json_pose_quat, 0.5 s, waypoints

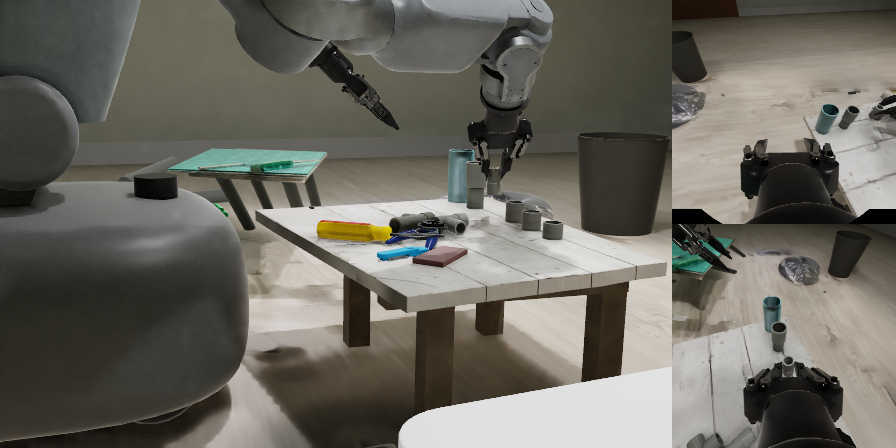R 621 18 284, 25 65 -72, 96 -28 7, 21. L 546 302 347, 69 -12 -71, -17 -99 0, 65. Camera 46 -1171 459, 25 95 -19, 97 -26 0
{"right": {"position": [0.621, 0.018, 0.284], "rotation": [0.196, -0.735, -0.565, -0.319], "gripper": 0.021}, "left": {"position": [0.546, 0.302, 0.347], "rotation": [0.034, 0.921, -0.079, 0.380], "gripper": 0.065}}

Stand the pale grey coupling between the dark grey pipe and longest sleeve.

{"right": {"position": [0.631, 0.033, 0.245], "rotation": [0.220, -0.756, -0.529, -0.317], "gripper": 0.014}, "left": {"rotation": [0.034, 0.921, -0.080, 0.380], "gripper": 0.066}}
